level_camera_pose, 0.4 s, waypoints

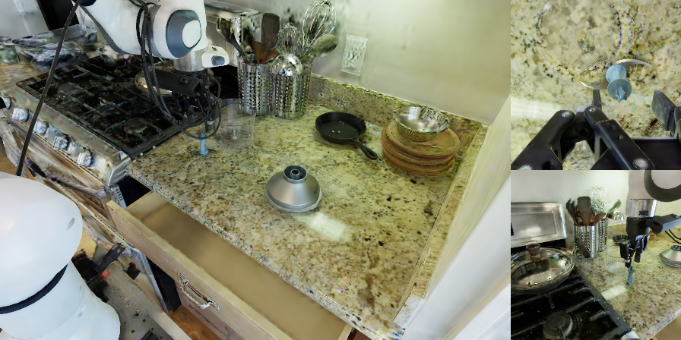R -152 465 727, 0 100 -1, -88 1 47, 54. Camera 560, 0 65 76, 100 0 0
R462616432500600499412501547054

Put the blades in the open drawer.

R463626432500600500410500543050
